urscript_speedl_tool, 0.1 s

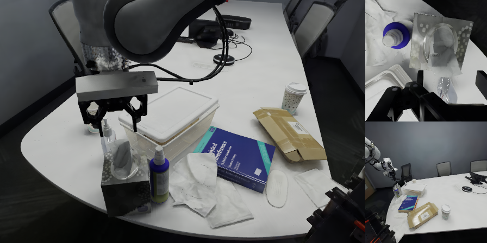R -134 360 445, 1 100 0, -95 1 -30, 72. Camera 589, 3 59 81, 100 -5 0

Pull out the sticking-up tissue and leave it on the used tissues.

speedl(in_tool([0.011, -0.005, 0.126, 0.01, 0.05, -0.05]), a=5)
rq_move(47)
